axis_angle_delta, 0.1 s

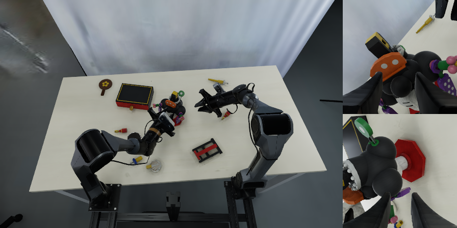R 356 -148 148, 22 69 -69, -41 -58 -71, 22. L 324 -1 164, 85 -49 -21, -50 -60 -62, 34. Camera -161 4 934, 53 -2 -85, -5 -100 -1

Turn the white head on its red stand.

right position: 0.0 0.0 0.1; rotation: 0.58 -0.80 -0.13 0.3; gripper: 2.2
left position: 0.6 0.4 2.7; rotation: -0.90 0.44 0.08 11.6; gripper: 3.4
